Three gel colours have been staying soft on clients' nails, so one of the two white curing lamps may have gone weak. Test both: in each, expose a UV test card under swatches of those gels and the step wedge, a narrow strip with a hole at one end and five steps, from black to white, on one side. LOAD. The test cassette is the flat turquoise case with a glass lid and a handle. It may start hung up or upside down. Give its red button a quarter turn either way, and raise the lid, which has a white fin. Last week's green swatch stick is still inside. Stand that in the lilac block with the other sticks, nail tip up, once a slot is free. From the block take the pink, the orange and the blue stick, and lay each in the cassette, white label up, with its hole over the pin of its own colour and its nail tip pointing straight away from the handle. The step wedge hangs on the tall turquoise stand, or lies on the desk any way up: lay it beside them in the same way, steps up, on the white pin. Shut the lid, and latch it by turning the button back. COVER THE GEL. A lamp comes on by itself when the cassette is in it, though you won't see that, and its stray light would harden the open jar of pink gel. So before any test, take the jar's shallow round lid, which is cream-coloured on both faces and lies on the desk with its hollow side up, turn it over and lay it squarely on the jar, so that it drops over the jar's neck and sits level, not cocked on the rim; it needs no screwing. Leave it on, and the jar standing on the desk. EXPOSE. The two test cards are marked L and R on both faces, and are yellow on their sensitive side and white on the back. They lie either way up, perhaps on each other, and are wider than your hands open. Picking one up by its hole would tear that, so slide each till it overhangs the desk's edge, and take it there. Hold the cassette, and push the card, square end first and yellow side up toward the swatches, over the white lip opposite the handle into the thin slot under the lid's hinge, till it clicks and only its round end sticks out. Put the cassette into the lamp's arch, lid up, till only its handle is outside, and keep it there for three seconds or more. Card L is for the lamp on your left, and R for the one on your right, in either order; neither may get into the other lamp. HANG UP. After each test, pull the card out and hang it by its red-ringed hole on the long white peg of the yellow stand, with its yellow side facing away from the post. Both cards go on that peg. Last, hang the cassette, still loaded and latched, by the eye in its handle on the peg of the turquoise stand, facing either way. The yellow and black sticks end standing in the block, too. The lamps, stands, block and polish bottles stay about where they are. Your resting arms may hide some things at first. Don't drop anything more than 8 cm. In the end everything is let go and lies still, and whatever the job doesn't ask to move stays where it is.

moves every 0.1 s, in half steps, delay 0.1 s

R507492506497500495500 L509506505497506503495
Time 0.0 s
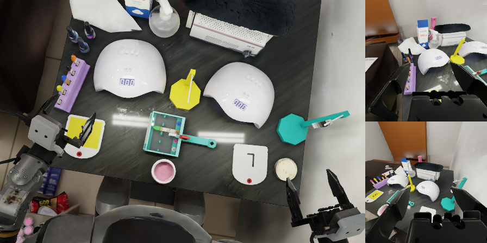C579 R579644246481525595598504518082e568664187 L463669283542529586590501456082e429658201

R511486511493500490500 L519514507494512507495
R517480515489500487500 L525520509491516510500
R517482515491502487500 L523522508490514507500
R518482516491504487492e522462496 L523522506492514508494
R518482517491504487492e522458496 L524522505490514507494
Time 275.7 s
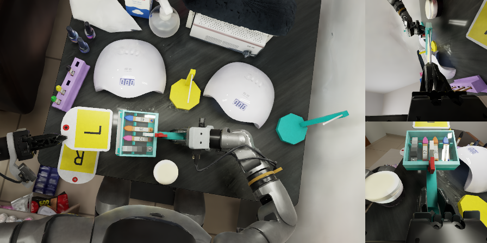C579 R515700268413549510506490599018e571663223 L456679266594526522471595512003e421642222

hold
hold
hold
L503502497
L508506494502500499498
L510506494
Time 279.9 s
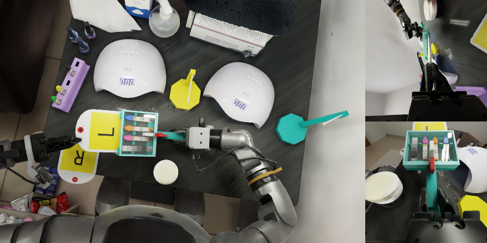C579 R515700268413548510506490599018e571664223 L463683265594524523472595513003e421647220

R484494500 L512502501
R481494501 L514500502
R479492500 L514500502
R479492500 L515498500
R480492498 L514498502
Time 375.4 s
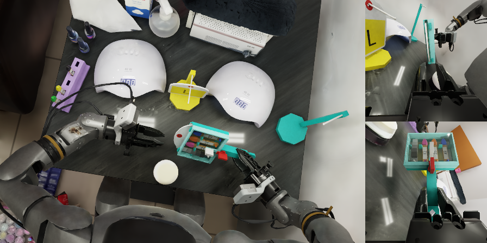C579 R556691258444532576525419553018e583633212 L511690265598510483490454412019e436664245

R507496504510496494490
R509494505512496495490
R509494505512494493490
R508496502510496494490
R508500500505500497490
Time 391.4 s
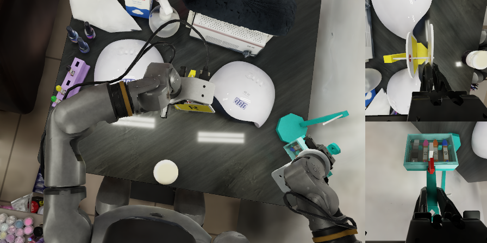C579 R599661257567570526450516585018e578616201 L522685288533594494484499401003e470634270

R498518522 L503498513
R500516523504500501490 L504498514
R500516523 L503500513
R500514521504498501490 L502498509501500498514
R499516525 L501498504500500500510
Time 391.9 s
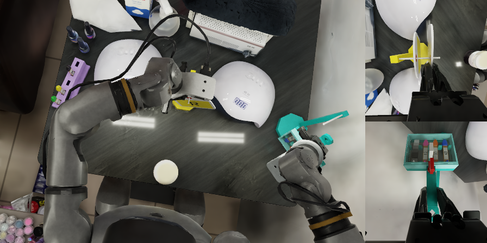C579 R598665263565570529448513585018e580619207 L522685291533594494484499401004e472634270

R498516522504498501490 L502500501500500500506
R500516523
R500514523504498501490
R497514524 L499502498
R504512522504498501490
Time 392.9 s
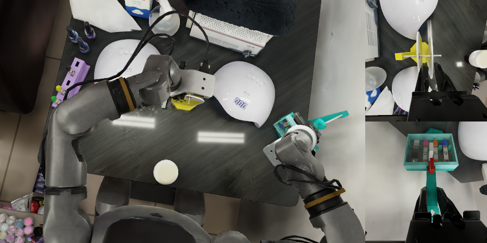C579 R598672272563570533446510584018e582623215 L521682292533594495485500401012e471633270

R504496501 L492472498
L494478498
L494478498498500499508
L492472498498500499508
L492476498
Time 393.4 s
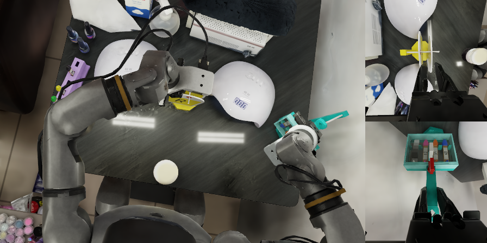C579 R598672272563570533446509584018e582623214 L520678293533594495484501401015e470630270

L488480490497498495500
L486482484498496491500
L486478477497494487500
L488482476497496487500
L489484474496496486500
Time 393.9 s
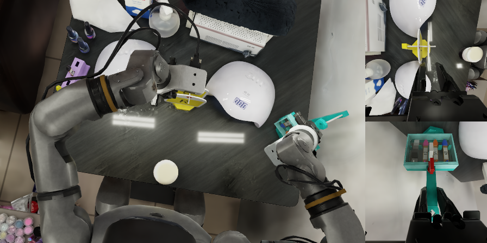C579 R599672272563570533446509584018e582623214 L516673291537593497488502401020e464628269

L487484473496496484500
L485484471496494484500
L483484470498494485500
L487484473497496487500
L487486473498496485509
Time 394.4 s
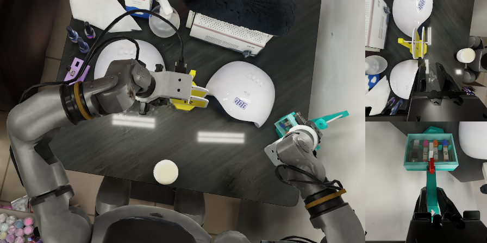C579 R599672272563570533446509584018e582623214 L511670287545589499493502400020e454630267

L487490473498496485509
L485492473498496485505
L487490473497496487500
L488490478497496487500
L489492478497496487500
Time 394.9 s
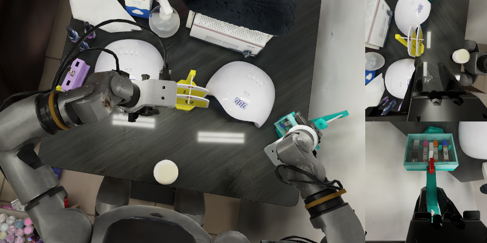C579 R599671272563570533446509584018e582623214 L507669283553585500497502400028e447632264

L494494484498498491500
L496494484498500491500
L494494486498498491500
L492496485498498491500
L494494484498498491500
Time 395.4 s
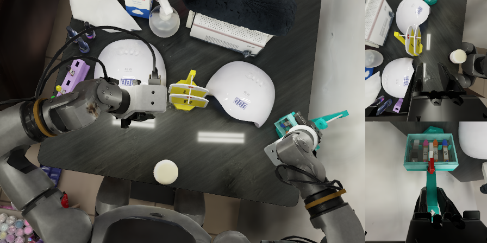C579 R599671272563570533446509584018e582623214 L504668280558582502501502400028e441633261

L496494486498498491500
L496496486498498491500
L495496488498500493500
L495496488498500493500
L495496488498498493500
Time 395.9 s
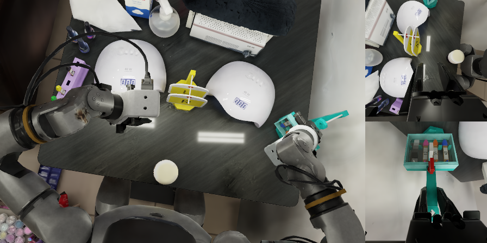C579 R599671272563570533446509584018e582623214 L502668278561579504503502400028e437634258

L496496486498498493500
L497496489498498493500
L497496489498500493500e489510489
L495498488498498493500
L494496490498498493500
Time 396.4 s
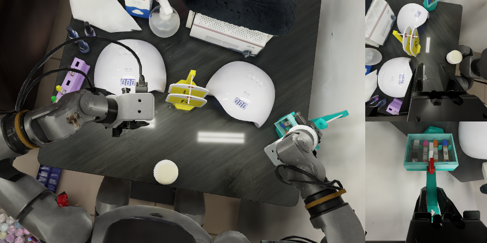C579 R599671272563570533446509584018e582623214 L501668276564577504504502400028e435634255

L493496490498498493500
L496496491497500495500
L500498494
L502498494
L501498496
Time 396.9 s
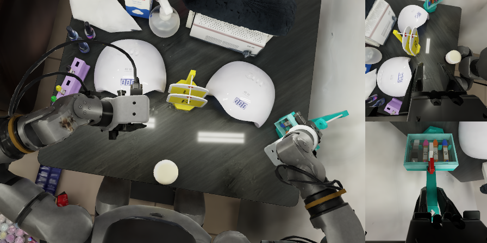C579 R599671272563570533446509584018e582623214 L500667275565576505505502400028e433635253

L501498496
L501498496
hold
hold
hold
hold
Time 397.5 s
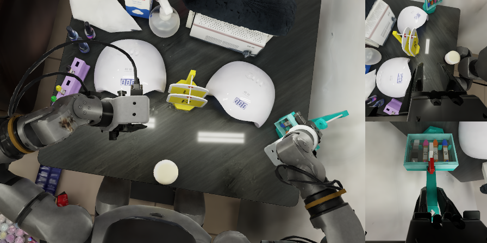C579 R599671272563570533446509584018e582623214 L500667275566575504505501400028e433635253

R502500501
R504498501
R506498502
R508498502
R505500504
R505500504
R505502504
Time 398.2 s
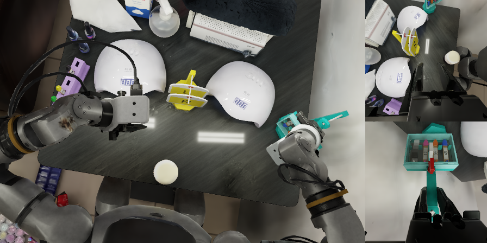C579 R600671272564569533446509584018e582623214 L500667275566575504505501400028e433635253

R505502504
R505502504
R505502504
R507502506
R507502504
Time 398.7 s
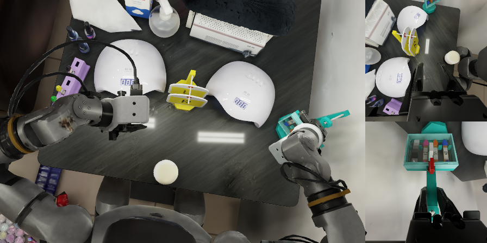C579 R601671273564569533446509584018e582623214 L500667275566575504505501400028e433635253

R503502503
hold
hold
hold
R503502505501500502490
R507502506503500503490
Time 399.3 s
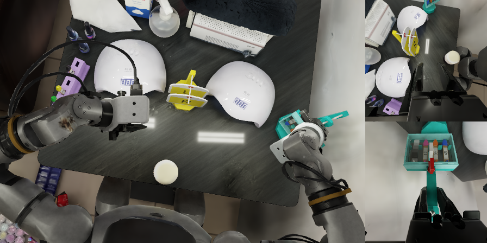C579 R602671273564570533446509584018e582623215 L500667275566575504505501400028e433635253

R509502507503500503490
R505502504
R506502502503500503490
R507502504505500505490
R509502505505500505490
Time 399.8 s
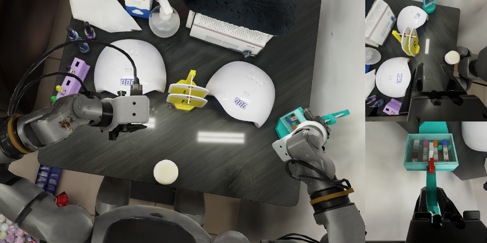C579 R603671274563570535446506584018e582623215 L500667275566575504505501400028e433635253

R510502501
R508504500501502502490
R508506500503502503490
R506508500
R505510497
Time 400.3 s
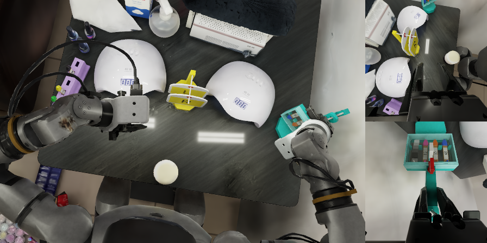C579 R604671276560570538445502584018e582623215 L500667275566575504505501400028e433635253

R504510495
R501512496
R501510496
R501508498
R499508498
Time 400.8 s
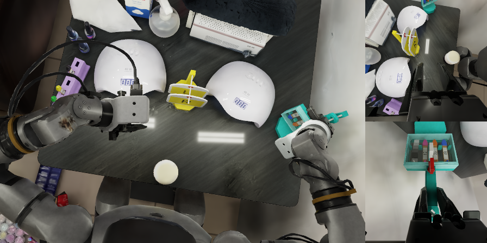C579 R605672276561570538446501584018e582624215 L500667275566575504505501400028e433635253

R499508496
R499508496
R499506496
R501504496
R501504498
R501504498
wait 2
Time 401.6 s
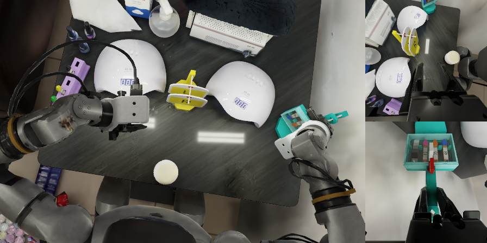C579 R605672276561570538446501584018e582624215 L500667275566575504505501400028e433635253

hold
hold
R498500499500500500514
R498500499500500500513
R498500499500500500509
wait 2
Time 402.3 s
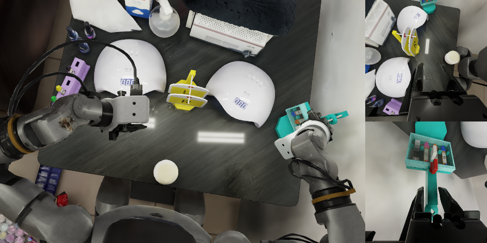C579 R605672276561570538446501584029e582624215 L500667275566575504505501400028e433635253

hold
R489498495
R480496490
R477494487
R477494485
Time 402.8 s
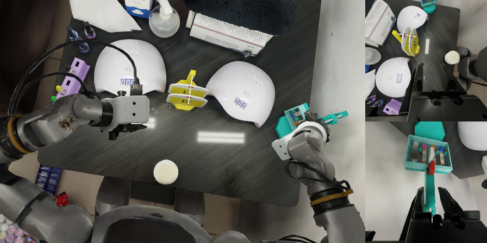C579 R603672275560570539445501584029e582623214 L500667275566575504505501400028e433635253

R473494486
R475494487
R475494487
R477494485
R477494487
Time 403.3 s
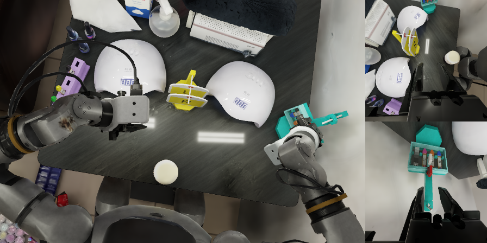C579 R597671272561569539445501584029e582622212 L500667275566575504505501400028e433635253

R479494488
R480496490
R484496491
R484496491
R486494492
